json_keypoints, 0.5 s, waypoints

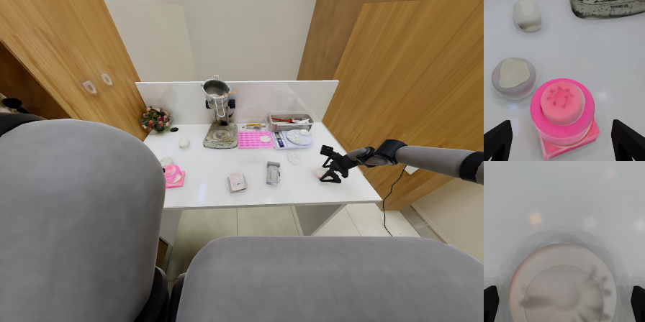R 495 -315 19, 22 41 -89, 88 -47 0, 88. L 400 372 144, 85 -17 -50, -20 -98 0, 66. Base. Camera 67 61 534, 70 0 -72, 0 -100 0
{"right": {"points": [468.2, -364.0, 125.4, 446.6, -289.5, 19.0, 542.5, -340.2, 19.3]}, "left": {"points": [298.4, 392.1, 204.5, 391.7, 329.4, 144.2, 408.8, 414.1, 144.5]}, "base": [0.0, 0.0, 0.000]}

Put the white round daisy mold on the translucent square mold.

{"right": {"points": [469.8, -362.5, 126.0, 465.9, -297.9, 19.6, 525.4, -329.5, 19.5]}, "left": {"points": [298.5, 392.4, 204.2, 392.0, 328.9, 144.4, 409.5, 415.2, 145.0]}}
